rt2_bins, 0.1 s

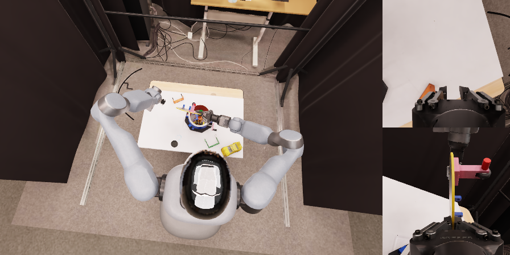R 511 46 189, 34 88 -33, 87 -16 47, 4. L 601 305 136, 38 -1 -93, 42 89 16, 24. Camera -1 42 1400, 31 2 -95, 10 -99 1

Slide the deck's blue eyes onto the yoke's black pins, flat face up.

0 128 126 127 133 141 121 255 131 128 124 126 127 143 195
